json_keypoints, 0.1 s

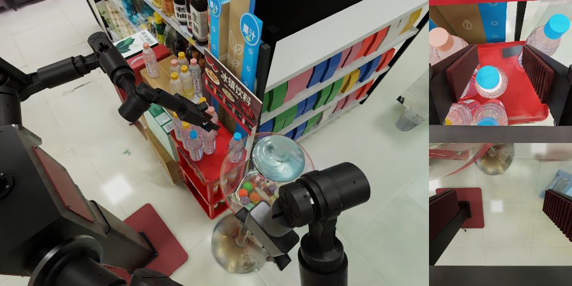R 329 -462 352, 1 2 -100, -2 -100 -2, 86. L 541 -35 236, 56 -10 -82, -17 -99 0, 49. Camera 182 -476 1038, 32 39 -86, 76 -65 -1
{"right": {"points": [327.8, -464.0, 472.3, 329.6, -408.7, 353.5, 328.0, -514.3, 351.2]}, "left": {"points": [473.8, -22.9, 334.5, 534.9, -68.9, 235.8, 546.8, -0.8, 235.6]}}

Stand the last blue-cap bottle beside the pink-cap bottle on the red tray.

{"left": {"points": [487.7, -59.4, 358.4, 548.8, -106.3, 259.9, 561.3, -37.4, 259.8]}}
